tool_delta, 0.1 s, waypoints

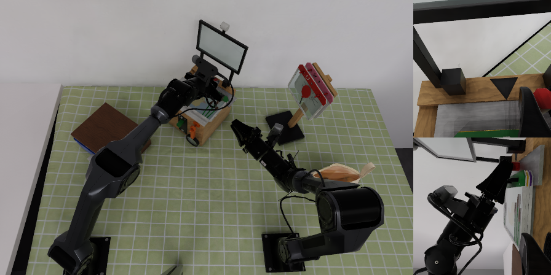R 143 668 375, -63 1 78, 1 100 0, 13. L 77 659 536, 54 49 68, 79 -1 -62, 15. Camera 851, 7 90 44, 100 -7 0

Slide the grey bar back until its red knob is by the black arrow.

R500500500500500500501 L500478499502499499493
